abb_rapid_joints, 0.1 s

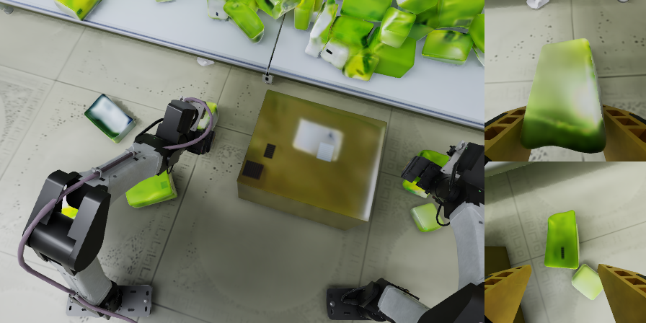R joints -28 79 48 -30 3 5, 285 -468 107, 41 -27 -87, -55 -84 0, 94. L joints -24 112 65 -7 -3 -5, 437 128 44, 56 -18 -81, -31 -95 -1, 67. Camera 64 -10 891, 32 1 -95, 1 -100 0
T_ROB_R: MoveAbsJ [-27.8,78.6,47.6,-30.0,3.4,5.0], vmax, fine, tool0;
T_ROB_R: g_MoveTo 94.0;
T_ROB_L: MoveAbsJ [-24.3,112.3,65.4,-7.1,-3.4,-4.6], vmax, fine, tool0;
T_ROB_L: g_MoveTo 67.2;

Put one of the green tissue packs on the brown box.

T_ROB_L: MoveAbsJ [-27.0,103.1,69.3,-13.5,-5.2,-6.4], vmax, fine, tool0;
T_ROB_L: g_MoveTo 26.7;
